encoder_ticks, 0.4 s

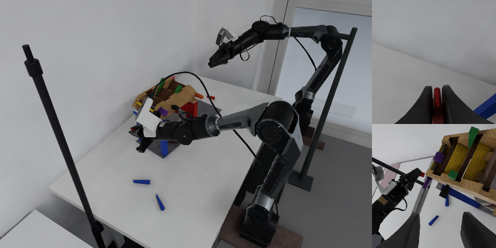R joints 14 79 -68 67 45 -24, 337 -63 332, 50 79 -36, 34 -56 -75, 34. L joints -1 87 -49 7 -11 -33, 449 294 205, 91 0 -40, 16 -92 36, 7. Camera -27 787 775, 38 -68 -63, -87 -49 0
2202,2945,1273,2815,2560,1772,34,2038,3035,1495,2123,1926,1674,7

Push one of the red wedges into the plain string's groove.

2247,2963,1229,2775,2522,1973,33,2004,2974,1406,2091,2054,1541,0
